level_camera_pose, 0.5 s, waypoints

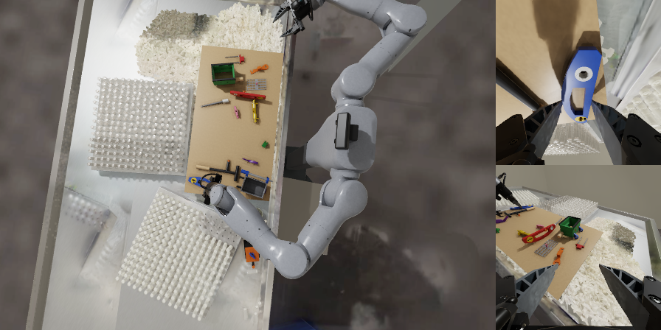R 134 949 661, -76 56 -32, -43 -7 90, 69. L -196 1072 -20, -44 87 21, -41 1 -91, 46. Camera 1167, 0 100 7, 100 0 0
R533737415424556468457493590069 L451768245456587521459501409046

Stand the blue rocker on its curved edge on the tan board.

R521730386431563465430453554028 L455751254477596517498517401000
